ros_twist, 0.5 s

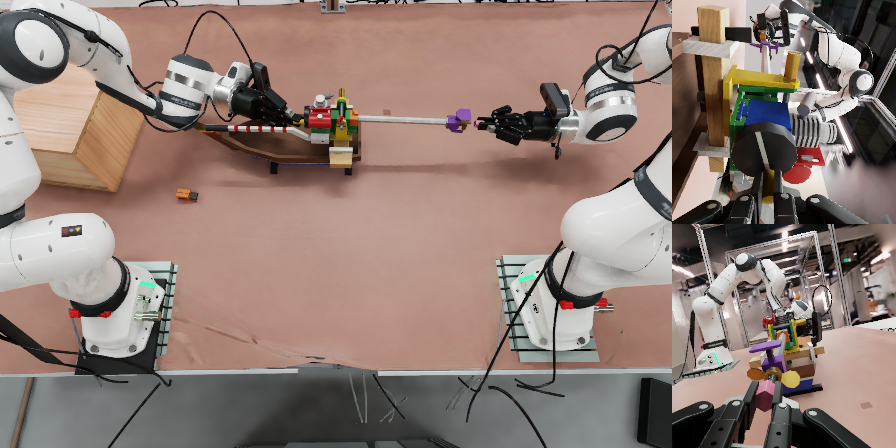R 396 -379 152, 3 100 5, 96 -2 -27, 17. L 402 97 171, -46 -88 9, 16 1 99, 13. Camera -225 8 1027, 37 -1 -93, -2 -100 0

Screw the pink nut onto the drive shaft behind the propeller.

right_twist: {linear: {x: 0.001, y: 0.000, z: -0.001}, angular: {x: 0.00, y: 0.00, z: 0.00}}
right_gripper: {position: 0.000}
left_twist: {linear: {x: 0.000, y: 0.000, z: 0.000}, angular: {x: 0.00, y: 0.00, z: 0.00}}
left_gripper: {position: 0.000}
